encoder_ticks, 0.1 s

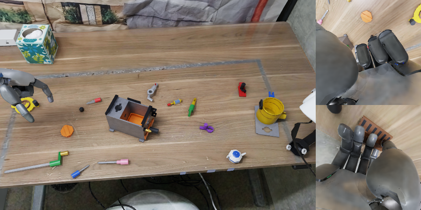R joints -36 -63 -32 -82 17 -57 -6, 548 -634 39, 64 9 -76, 14 -99 0, 12, tips -75 152 231, -75 175 228, -92 134 186, -105 129 162, -107 127 139. L joints 33 70 18 -91 -7 -16 -63, 459 323 208, -45 -13 -88, 89 -18 -42, 91, tips -84 109 216, -87 220 218, -36 153 135, -15 154 131, 1 157 123. Camera 23 -17 876, 55 -3 -84, -5 -100 0
1644,1330,1683,1111,2246,1397,1985,12,-75,152,231,-75,175,228,-92,134,186,-105,129,162,-107,127,139,2418,2846,2257,1011,1963,1863,1333,91,-84,109,216,-87,220,218,-36,153,135,-15,154,131,1,157,123

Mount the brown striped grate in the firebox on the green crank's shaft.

1644,1330,1683,1111,2246,1397,1985,0,-75,152,231,-75,175,228,-92,134,186,-105,129,162,-107,127,139,2418,2846,2257,1011,1963,1863,1333,90,-84,109,216,-86,220,218,-36,153,135,-15,154,131,1,157,123
